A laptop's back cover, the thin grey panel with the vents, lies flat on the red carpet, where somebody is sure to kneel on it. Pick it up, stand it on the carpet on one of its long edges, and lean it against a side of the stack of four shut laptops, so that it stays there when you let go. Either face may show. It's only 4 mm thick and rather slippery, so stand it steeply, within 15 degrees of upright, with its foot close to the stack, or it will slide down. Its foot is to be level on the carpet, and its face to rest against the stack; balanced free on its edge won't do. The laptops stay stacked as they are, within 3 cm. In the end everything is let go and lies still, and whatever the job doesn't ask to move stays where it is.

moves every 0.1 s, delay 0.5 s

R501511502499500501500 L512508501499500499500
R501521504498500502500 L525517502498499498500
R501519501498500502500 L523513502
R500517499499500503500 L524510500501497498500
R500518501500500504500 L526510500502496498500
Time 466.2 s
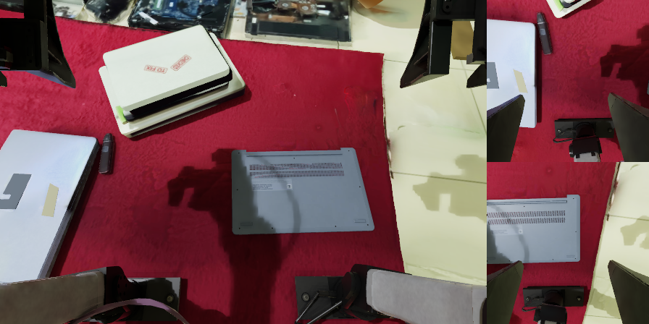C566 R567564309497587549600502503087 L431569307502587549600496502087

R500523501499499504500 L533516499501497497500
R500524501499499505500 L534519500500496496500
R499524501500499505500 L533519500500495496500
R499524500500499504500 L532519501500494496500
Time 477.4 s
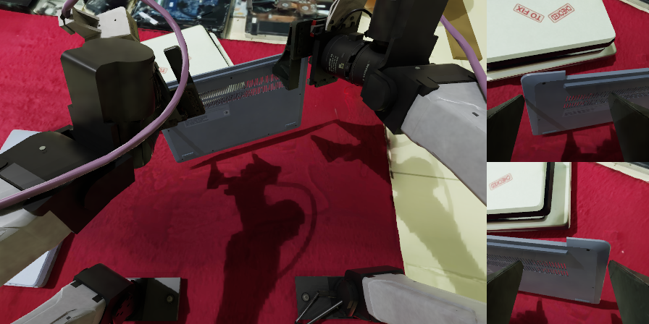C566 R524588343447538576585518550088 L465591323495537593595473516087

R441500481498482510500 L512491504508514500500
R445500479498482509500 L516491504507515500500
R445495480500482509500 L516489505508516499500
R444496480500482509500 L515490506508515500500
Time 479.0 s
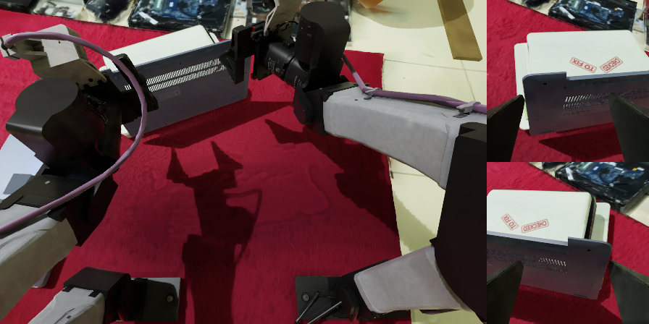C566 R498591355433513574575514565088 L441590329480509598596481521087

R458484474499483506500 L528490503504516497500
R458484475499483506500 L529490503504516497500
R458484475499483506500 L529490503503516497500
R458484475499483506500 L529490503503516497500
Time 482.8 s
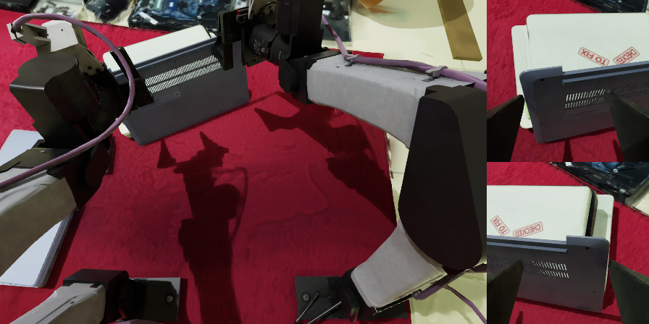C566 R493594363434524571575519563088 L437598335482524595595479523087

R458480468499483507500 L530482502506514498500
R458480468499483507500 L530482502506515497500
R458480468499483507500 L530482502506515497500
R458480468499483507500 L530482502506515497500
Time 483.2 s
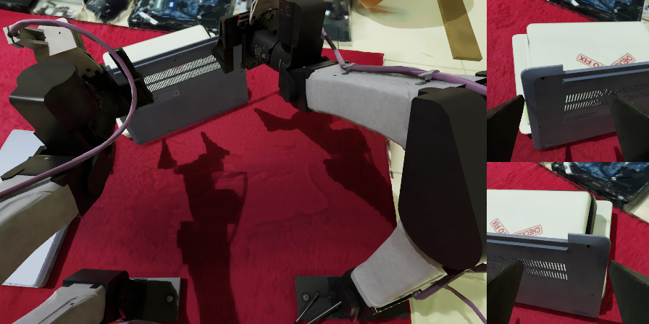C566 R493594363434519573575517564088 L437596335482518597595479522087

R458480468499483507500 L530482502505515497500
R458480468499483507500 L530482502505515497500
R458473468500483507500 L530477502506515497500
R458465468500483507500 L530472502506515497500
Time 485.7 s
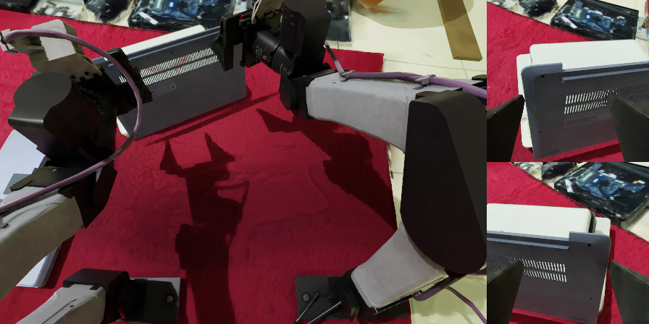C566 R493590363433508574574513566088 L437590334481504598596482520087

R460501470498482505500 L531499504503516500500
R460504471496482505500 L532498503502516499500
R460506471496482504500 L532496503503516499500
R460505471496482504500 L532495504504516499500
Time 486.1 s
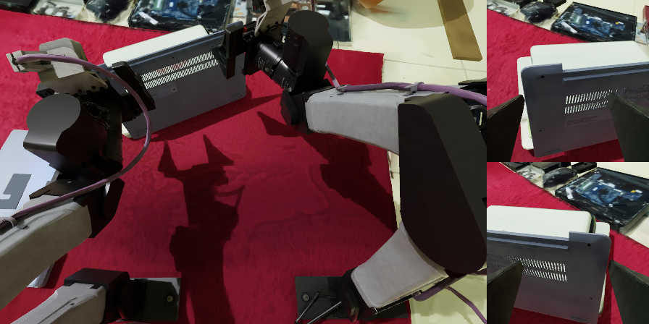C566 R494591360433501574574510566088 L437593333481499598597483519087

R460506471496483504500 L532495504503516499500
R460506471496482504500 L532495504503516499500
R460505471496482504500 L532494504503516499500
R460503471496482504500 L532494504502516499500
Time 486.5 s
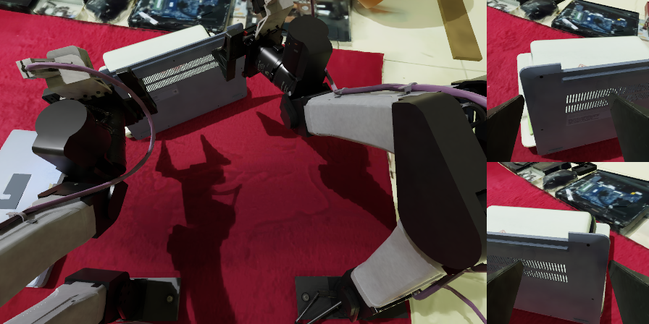C566 R494592360433500574574510567088 L437596333480499598597484519087

R460501470496482504500 L532494503502516499500
R460500470495482504500 L532493503502516499500
R460500470495482504500 L532493503502516499500
R460500470496482504500 L532493503502516499500
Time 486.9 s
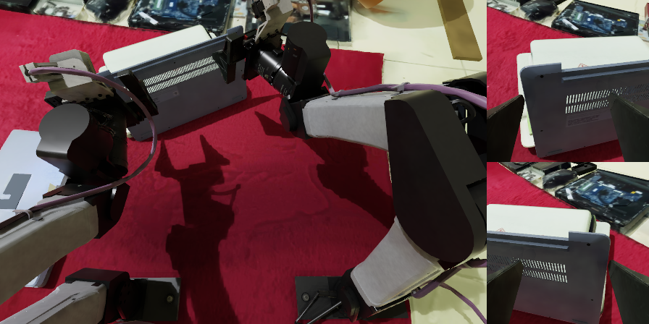C566 R494594360433499574574510567088 L437597333480498598597484519087

R460500470496482504500 L532493503502516499500
R460500470495482504500 L532493503502516499500
R473500480497488503500 L522496503501511499500
R485500489498493502500 L512497502501506499500
R485500489498494501500 L512497502501506499500
R495500496499496501500 L503499499500503500500
R506500503500499500500 L493500496500501500500
R510500505 L489500494
R512500506 L487498491
R514496501 L490491486
R515492494 L495487482
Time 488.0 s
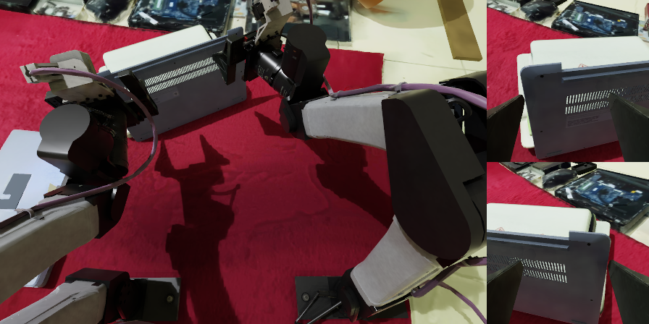C566 R494594360433499574574510567088 L437597333480498598597484519087

R516479481 L503475474
R518461470 L507464467
R515438471505500502500 L507451470505498500500
R512430476507500503500 L506442477507497500500
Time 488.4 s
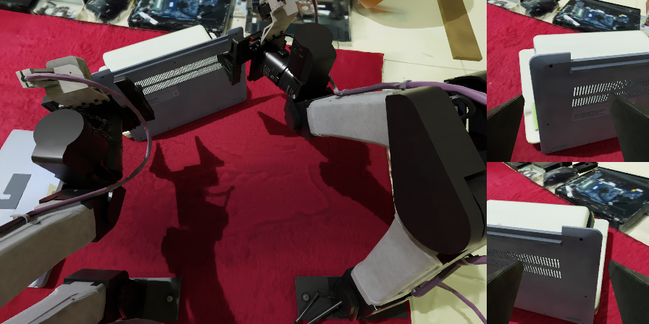C566 R497595361432500573573510568088 L435599331482500598597484518087

R507451485506500502500 L500450489507496500500
R503471493504501502500 L495460495508496499500
R501484498 L494474498506496499500
R501486499 L495481499504497500500
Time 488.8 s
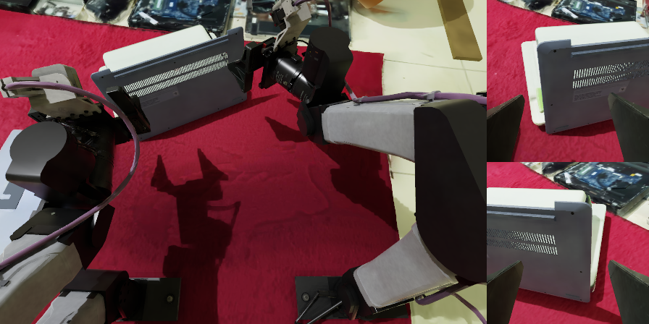C566 R503594355432505573573513568088 L437595322484504599598485516087

R501486499 L495480499504498500500
R501485499 L496481500504498500500
R501485499 L497483500504498500500
R500486500 L497489500
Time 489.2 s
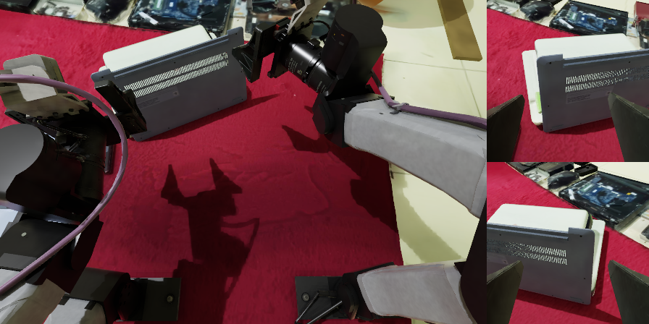C566 R505582350431501572572510569088 L439586318484500599597484516087

R500491501 L498494499
R500494502 L499496500
R500495502 L499497500
R500495502 L500499500
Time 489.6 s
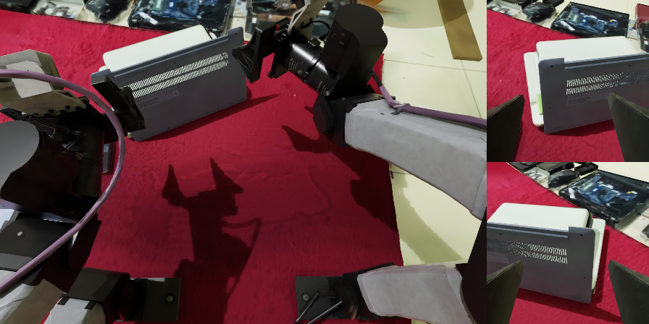C566 R505582350431501572572511569088 L439584318483499599597484517087

R500495502
R500495502
R500497501
hold
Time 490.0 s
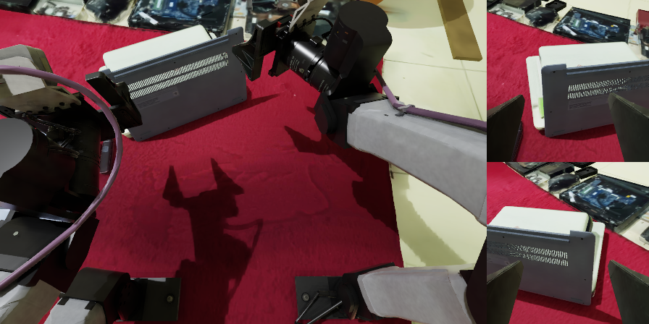C566 R505580350431500572572510569088 L438582318481498598597484518087

hold
hold
hold
hold
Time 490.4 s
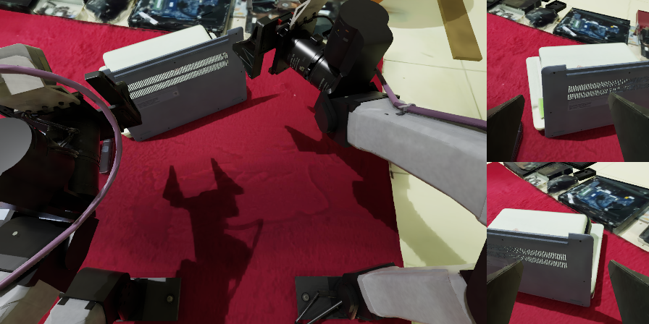C566 R505579350432499573573510568088 L438582318481498598597483518087

hold
hold
hold
hold
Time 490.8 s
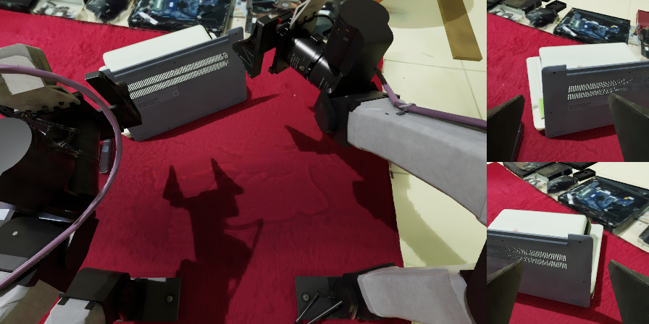C566 R505579350432499573573510568088 L438582318481498598597484518087

hold
hold
hold
hold
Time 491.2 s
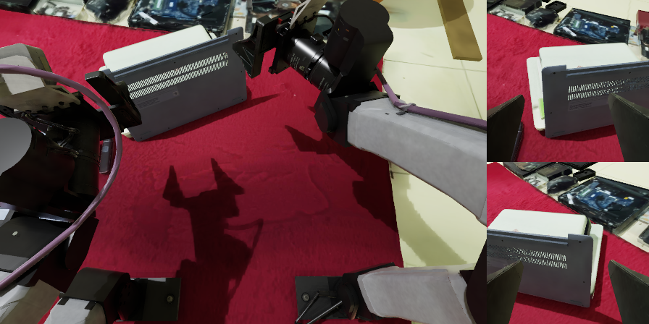C566 R505579350432499573573510568087 L438582318481497598597484518087

done
